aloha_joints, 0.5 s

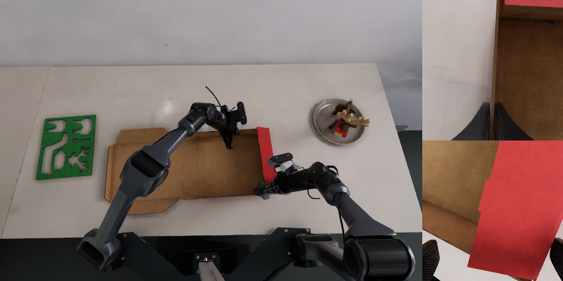R joints -8 79 -27 36 46 -43, 187 -209 70, 6 43 -90, 31 -86 -40, 100. L joints -38 146 -120 -34 52 65, 404 -115 37, 5 -53 -85, -100 -9 0, 3. Camera 7 -11 956, 37 -1 -93, -2 -100 0
[-0.663, 2.544, -2.086, -0.585, 0.904, 1.127, 0.03, -0.141, 1.378, -0.478, 0.627, 0.805, -0.748, 1.00]

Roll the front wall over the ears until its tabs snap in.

[-0.676, 2.584, -2.157, -0.603, 0.966, 1.038, 0.00, -0.577, 1.474, -0.378, 0.960, 1.054, -1.322, 1.00]
